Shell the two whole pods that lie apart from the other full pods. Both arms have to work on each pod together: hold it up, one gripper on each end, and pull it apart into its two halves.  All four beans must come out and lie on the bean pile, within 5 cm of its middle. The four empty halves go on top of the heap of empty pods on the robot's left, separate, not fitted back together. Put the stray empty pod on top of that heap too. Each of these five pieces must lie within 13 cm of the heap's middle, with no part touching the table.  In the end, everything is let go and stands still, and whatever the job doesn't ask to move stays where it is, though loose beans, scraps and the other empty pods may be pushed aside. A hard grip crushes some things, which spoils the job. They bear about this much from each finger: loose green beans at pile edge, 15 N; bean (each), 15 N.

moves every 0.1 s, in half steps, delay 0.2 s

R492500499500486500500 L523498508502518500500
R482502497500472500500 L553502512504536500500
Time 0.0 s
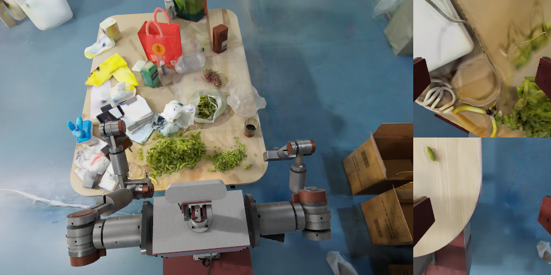C562 R595827385497597523600502506085e616812315 L382822388500600499569500572084e404799331

R474504498502462500495 L577500518508552501495
R470504498502454500495 L590498523508564501495e491508491
R468504497500448500492 L598498526508570501492e482506499
R466504497500446500492 L602498526508572501492
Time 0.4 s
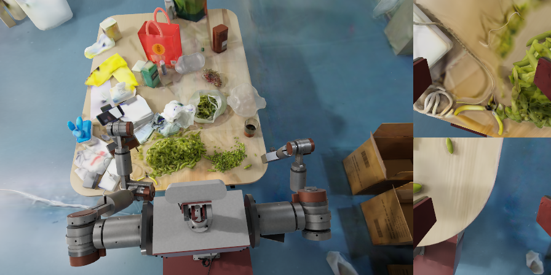C562 R589827385490597522594502534081e618812315 L396821393499600505591499541081e405799331

R466504497502448500492 L604496527510572501492
R466504497502448500492 L602496526510572501492
R466506497500446502492 L603498522508570499492e474488520
R466506497500446502492 L605500521508570499492e468484525
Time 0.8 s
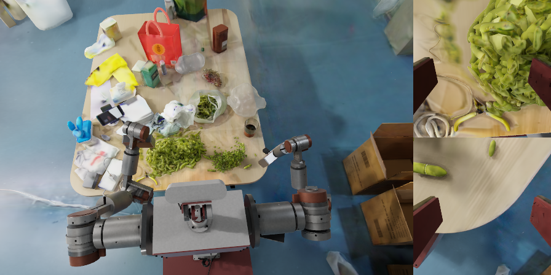C562 R581828384482597517572501570069e622810319 L417819399502599512599500487070e402799333

R466504497500448500492 L601502516508572497492
R466504495500448500492 L605504511506572495492
R466502495502448500492 L606508505505570492492
R466504497502446500492 L606508501505570490492e490476527
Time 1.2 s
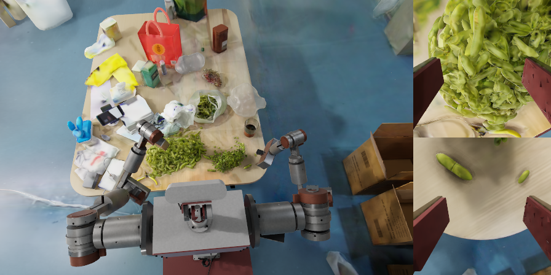C562 R574829384476597508537501593057e624807324 L439819403511598515577501436060e399795338

R468506497500446500492 L606510499505570488492e487470533
R468506497500448500492 L607510497503570490492
R474516496500448500492 L605514490501570490492
R482526497500448502492 L605518488501570490492
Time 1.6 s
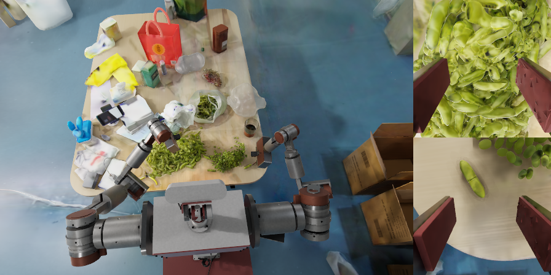C562 R567830384475597499495500600046e624805330 L461821404523597508532500405049e399789344

R490532495500454502492 L602526482499570490492e523458536
R496536496500460500492 L604530476497570488492e531450539
R498526496498474500492 L588540475497560490492
R498518496498484500495 L582546475497554492492
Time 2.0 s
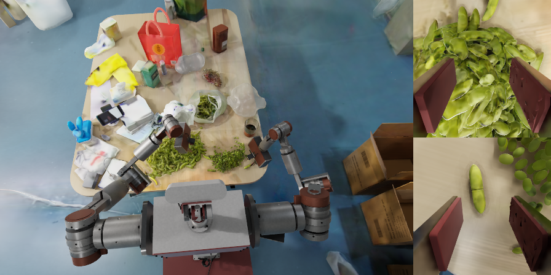C562 R564837383476597490459499591034e624803334 L482826401531595493477500403039e405781351

R500510496500492500500 L562548481496538494493
R500502496 L543546487498522496495
L523536490498508498500e512494501
L511526493e498498502
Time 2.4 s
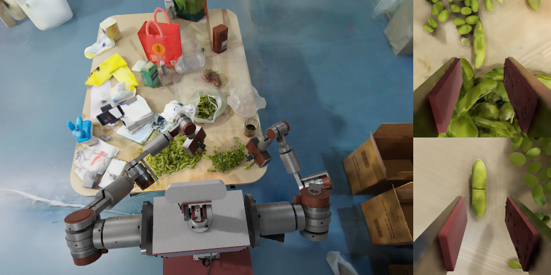C562 R564839383477597488453499588030e625802335 L494836398531594482449501414031e413775354

R500502496 L504514494
R500502496 L504504494
L504502496
L506502495
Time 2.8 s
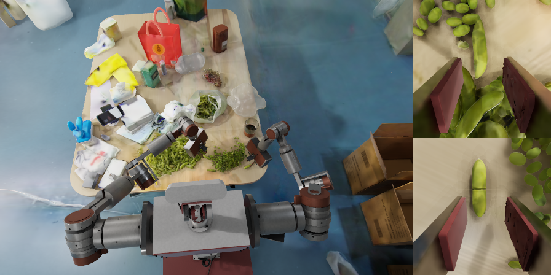C562 R564839383477597488453499588030e625802335 L495839397531593482448501415031e414775354

L506502495
L506502495
L504502496
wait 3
R502512496500500500495 L510514495500494500495
R503524490500502500495 L521530490500486500495
R501524490 L517528489500490500495
R498522494 L513520493500496498500
R498516498 L506514496
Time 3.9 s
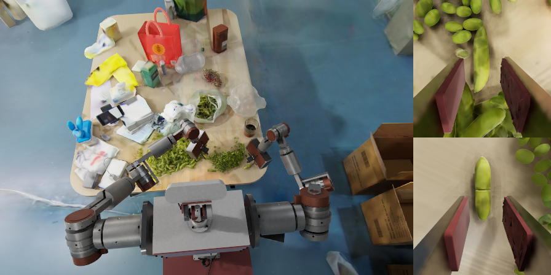C562 R564842382476596488454499589026e626803333 L498843396532593483454500411026e415777353

R498510498 L504510498
R498506498500500500495 L502506498500500500495
R500502500500500500495 L500500500500500500495
R500500500500500500492 L500500500500500500492
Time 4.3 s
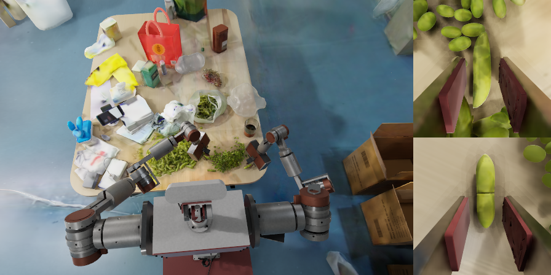C562 R564844382476597489454499589023e626804331 L500845395533593484455501411023e416778352

R500500500500498500492 L500500500500500500492
R500500500500498500492 L500500500500500502492
R500500500500500500495 L500500500500500500493
L500500500500500500494
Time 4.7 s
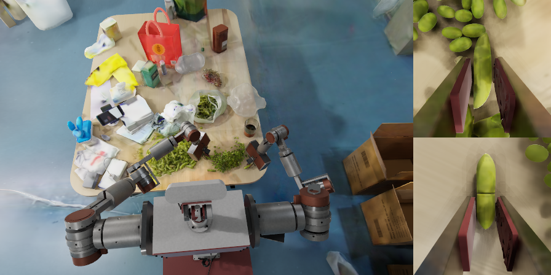C562 R564845382477597489453499588014e626804331 L500845396533593484454501411014e416778352

hold
hold
R500480500500502500506 L492474501500494500495
R500462500 L486446501500490498506
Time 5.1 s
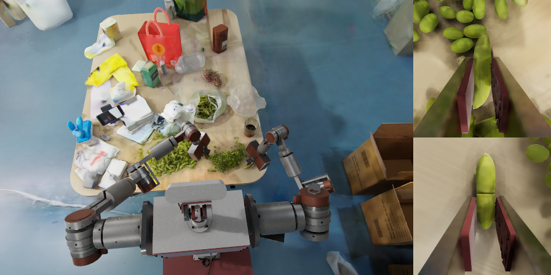C562 R564845382477597489453499588014e626804332 L500845396533593484454501411012e415779352

R487456507498506504500 L459434505500482498500
R475454512498510506500 L435430507500474498500
R458466521497514508500 L407444509500468498500
R444478528497518512500 L387456509498462498500
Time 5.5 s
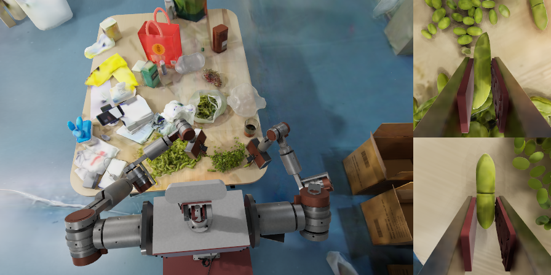C562 R562837383474596488458500591014e623803335 L493831396537592489467502405012e405781351

R433486529497520514500 L377472506498464498500
R427492532497522512500 L373482502500468498500
R433494529497520510500 L370490499500470498500
R442494525497518510500 L372496498500470498500
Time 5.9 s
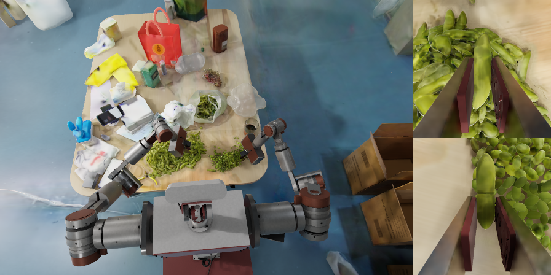C562 R548833389465593490472499596014e615803338 L468824397541591499494502400012e386787345

R461496517497512508500 L382506496500474500500
R475496510498506506500 L392512495500478500500
R490498505 L420520494498484500500e460520455
L442524495498490500500e475518462
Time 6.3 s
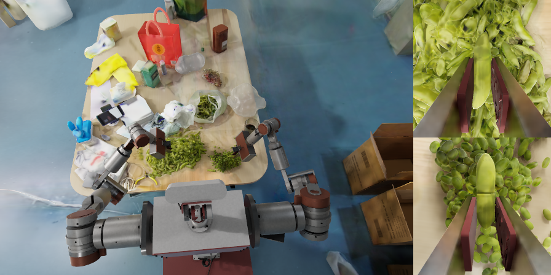C562 R539832392458591492481500598014e608804339 L442824397541591508514502401012e369792335

L468520495
L486516497
L494508500500500500514
L498502500500500500513
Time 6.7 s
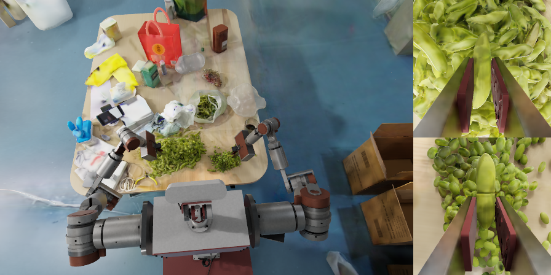C562 R539832393458590492482500598014e607804339 L434828396541591508518501402012e363795329

L500500500500500500505
hold
hold
hold
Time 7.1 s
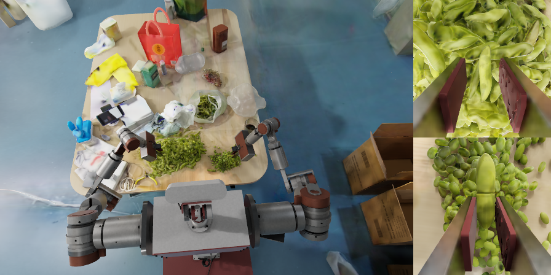C562 R539832393458590492482500598014e607804339 L434828396541591508518501402025e363795328

L516480499500500496500
L530462500503500490500
L564462501503500482500
L590468501504500478500
L616480499504500474500
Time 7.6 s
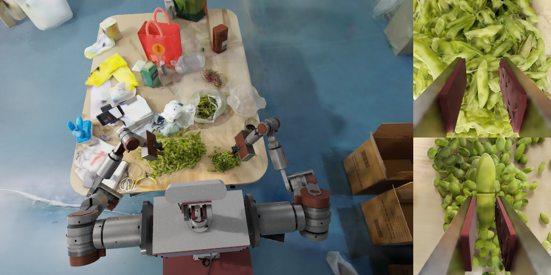C562 R539832393458590492482500598014e607804339 L440823396547588510519501402025e367796328

L631494499504500470500
L639498497505502468500
L637498495506500470500
L635504491506500470500e590538459
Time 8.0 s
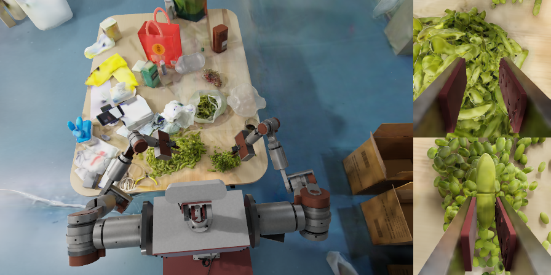C562 R539832393458590492482500598014e607804339 L467820396565575513518501402025e381802325

L634510487504500470500e584534455
L634516483502500470500
L630520480504500470500
L626522480504500472500
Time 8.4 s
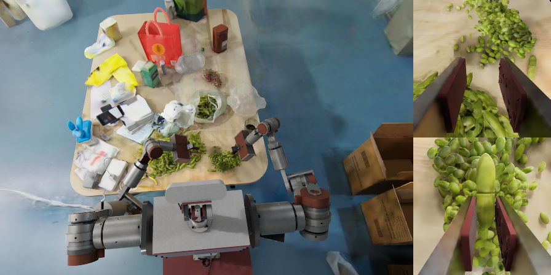C562 R539832393458590492482500598014e607804339 L496822394580558515518501402025e397809318

L616522485504500476500e540506481
L593522493501500484500e520498504
L570520498501500490500
L546512502
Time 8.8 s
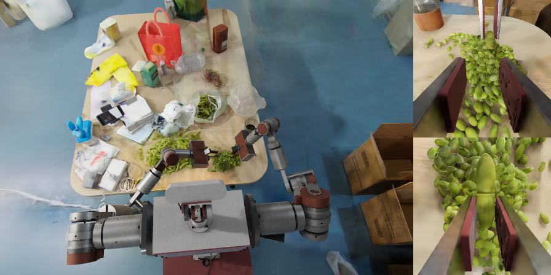C562 R539832393458590492482500598014e607804339 L521827391588544517518501402025e407811313

L524506502e488492521
L510502501e478494520
hold
hold
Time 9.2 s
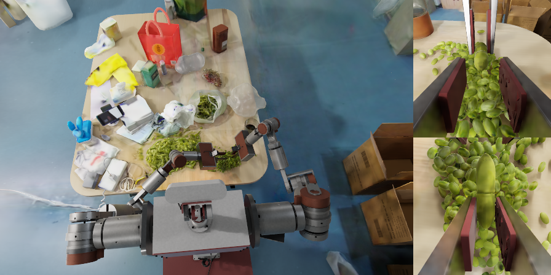C562 R539832393458590492482500598014e607804339 L528829391590541517518501402025e409810315

hold
L508504503
L518506505
L522506506
L522506504e490488527
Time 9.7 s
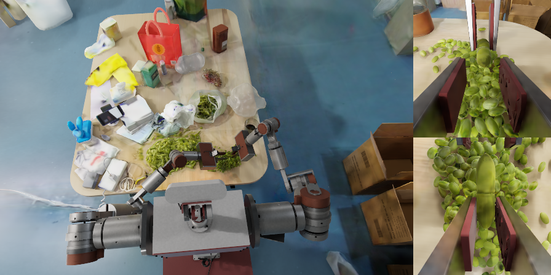C562 R539832393458590492482500598014e607804339 L529830391589541517518500402025e408809316

L518506501e479488530
L510504503
L504502502500500500495
L502500500500500500495
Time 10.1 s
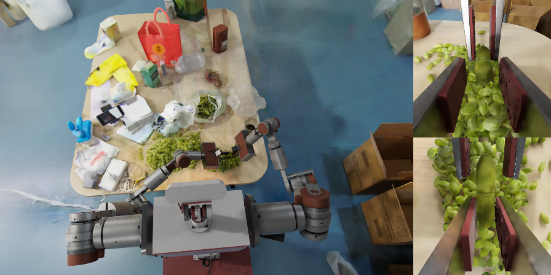C562 R539832393458590492482500598014e607804339 L533831392590541517518501402025e408807320

L500500500500500500492e487496509
L500500500500500500492e487496509
L500500500500500500492
L500500500500500500494
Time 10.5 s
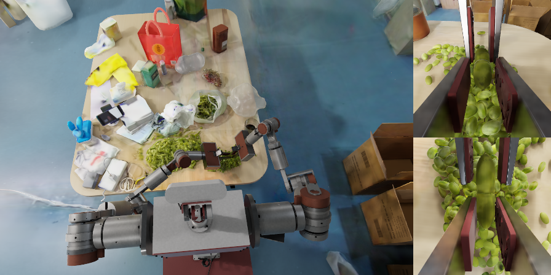C562 R539832393458590492482500598014e607804339 L533831392590541517518501402016e408807321

hold
hold
R504500502 L496500500500500500495
R508502503 L494500500500500500506
R520502504 L490500497
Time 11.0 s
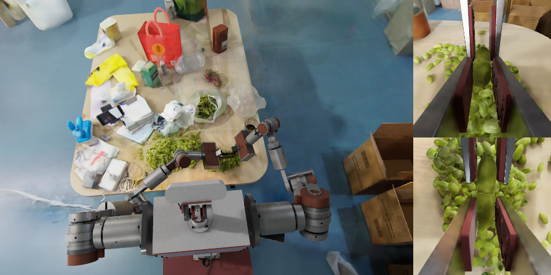C562 R539832393458590492482500598014e608804339 L533831392590541517518501402014e407807321

R530504504500500498500 L488498497500500504500
R540502507503500490500 L492508497496500524500
R548498508503500482500 L498514496493500540500
R539496509503500484500 L506510498494500550500
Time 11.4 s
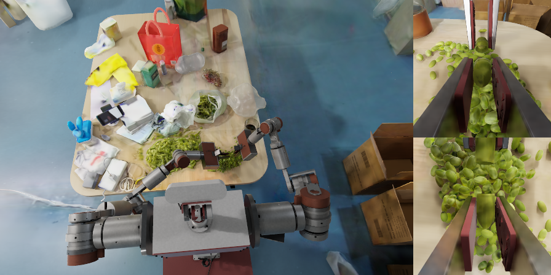C562 R544833394460592493482500598014e610803340 L530833391586549516519499402014e408805324

R528498506503500488500 L508516499493502556500
R516500503502500494500 L508510501494502544500
R504498502 L506504500495500532500
L504500498499500516500
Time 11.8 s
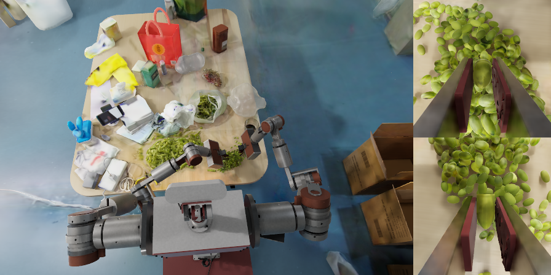C562 R551832395469595495482499598014e613802341 L532835391563576512518500402014e418797333

L504496500
hold
hold
hold
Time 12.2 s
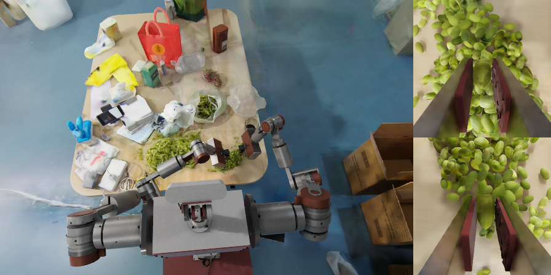C562 R551832395469595495482499598014e612802342 L532835391557581512518501402014e421794336

R486502495501500492500 L476490498500500496500
R473504490501500484500 L454478494501500492500
R463504487504500476500 L428474494501500490500
R461504487506500470500 L414468493503500488500
R469504491510498457500 L402472496503500490500
R480504496510498447500 L398478498501500492500
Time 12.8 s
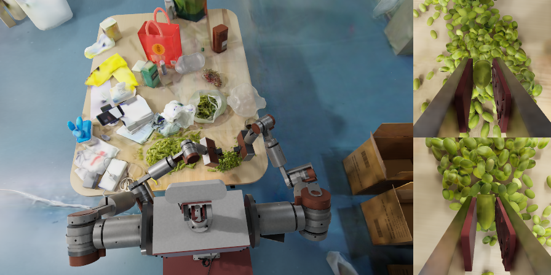C562 R545833393486599498483500599014e603800347 L519829390563576513519502402014e409798334

R482500499511498443500 L406482498501500492500e428524468
R482500499511498443500 L420486500501500492500e442520467
R486500499510498457500 L444492499
R488498499507500468500 L464494501500500498500
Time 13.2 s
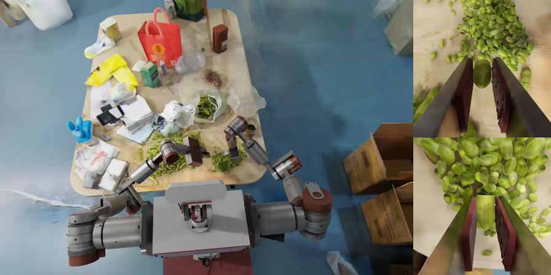C562 R541834392528596505482500598014e588795354 L499824389568572514518501402014e394802329

R494498500503500484500 L484498499
R496498500
hold
hold
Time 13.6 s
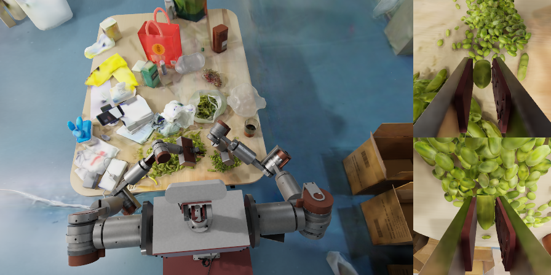C562 R539834392541591508481499598014e579791357 L495823390569571514519501402014e389803327

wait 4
R484482499497500516500 L478498504
R470466498493500532500 L453496508
R448462502493502542500 L431496510
R427460506492502550500 L415496513
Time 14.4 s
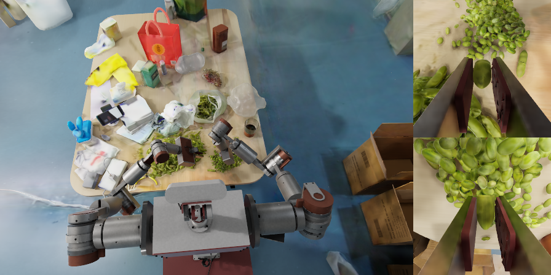C562 R536830392530595506482499598014e580791357 L490823390569571513518501402014e384803327

R407470511492500548500 L407496514
R390480515490500545500 L405496514
R380486518490500543500 L403496514
R380486520493500542500 L405496514
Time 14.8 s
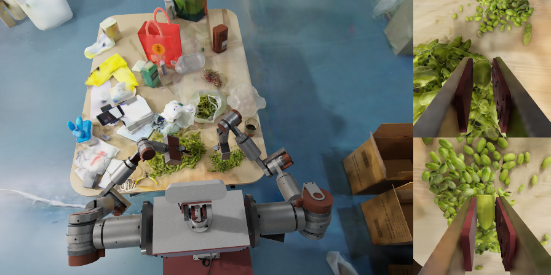C562 R517824394495600500483499598014e577791356 L471822393569571513518501402014e371801324

R380488522493500536500 L405496514e445488480
R378492524493500532500 L403496514e447488480
R381496532496500524500 L411496513
R385500537497498518500 L417498513
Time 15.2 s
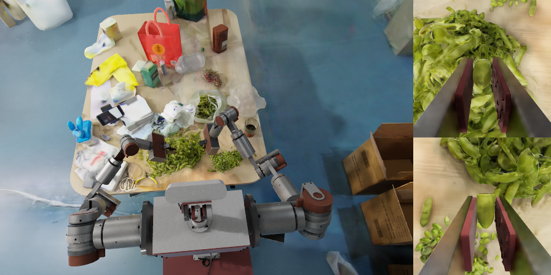C562 R491822399467594494483500599014e566788355 L450821396569571513518501402014e359797321

R386500539499498512500 L441506511
R386502543499500508500 L461512507
R393508537500500506500 L484518505
R405514530500500506500 L500526504
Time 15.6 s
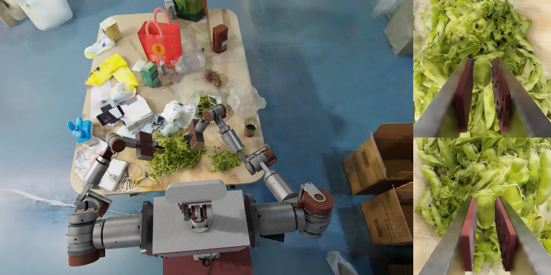C562 R466823408458590492482500598014e553778357 L437822398569571513518501402014e352795319

R430520518 L508526501
R451524508 L508524501
R474524502 L504518500
R486514499 L502512500
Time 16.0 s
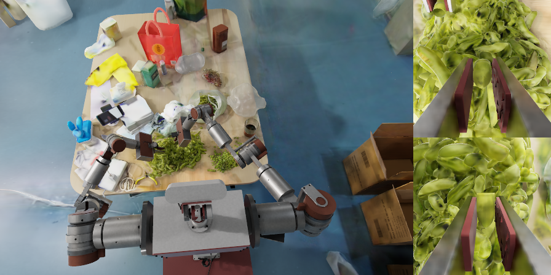C562 R452828413456589492482500598014e542765359 L437827398569571513518501402014e352796318

R494504500500500502514 L502504500500500500514
R500500502500500500511 L502498500500500500512
hold
hold
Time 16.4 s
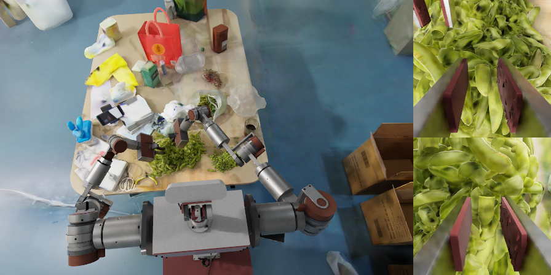C562 R450830413455589492482500598026e540762360 L437828398569571513518501402026e352796317

hold
hold
R514480495500502498500 L500492500
R527460492500506496500 L500482500
R548460480502508494500 L502472500
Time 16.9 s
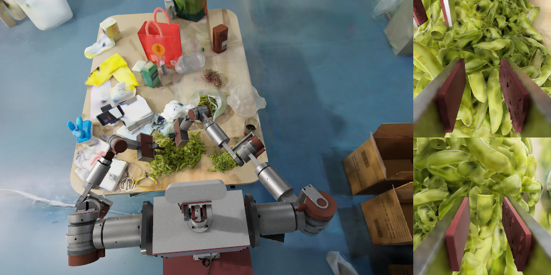C562 R450827412456589493483499598025e542764360 L437828398569571513518501402026e352796318

R569470463501510492500 L502468500
R587488445501512492500 L518470497500500496500
R596498436501512492500 L535476493
R598506434501512492500 L559488487502500494500
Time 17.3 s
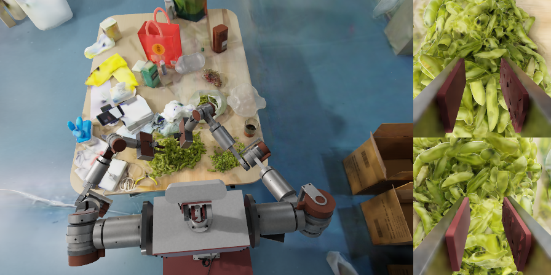C562 R463819405459591497491499600025e552777357 L439822398569571513518501402026e353796319

R600516432499512492500 L576496484503500492500
R602522434499512492500 L588500479501500490500
R602528436499512490500 L592500479503500490500
R599530438501512490500 L590502479503500490500e567534487
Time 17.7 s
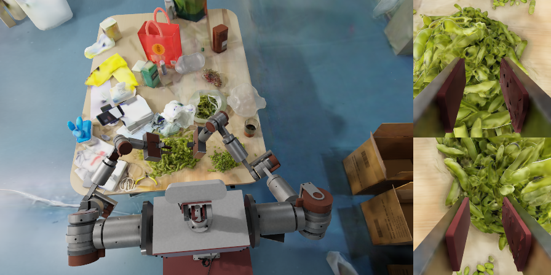C562 R484822391465594500500500600025e566793349 L454820395573567514518501402026e361800319

R597530438501512492500e574548456 L590502479501500490500e571534486
R585538447499512492504e568540457 L592500479501500490500
R574544456499510492500 L590500481501500490500
R549546470498506494500 L580500482501500492500
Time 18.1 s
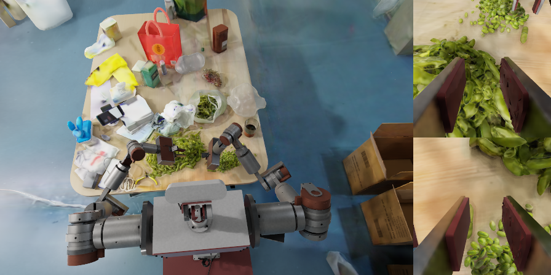C562 R504828378471596503509499600027e579804340 L473820391578561515518501402026e374806316

R530548480498504496500 L572502484500500494500
R513534493 L549500488500500496500
R502524498 L531500492500500496500
R500512500 L514500497
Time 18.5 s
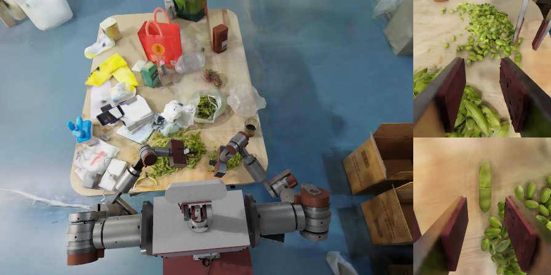C562 R512837373474597504513500599028e587808333 L488820387581557515518501402026e383809314

hold
hold
hold
R482512503500504500495
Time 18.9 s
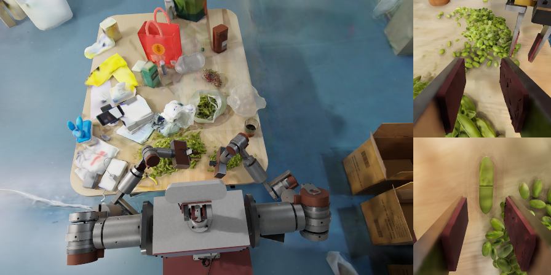C562 R512838373474597504513500599028e587809332 L490820387581556516519501402026e385810314

R463524505500506500495
R470524504
R484522501
R493514493
R497506488
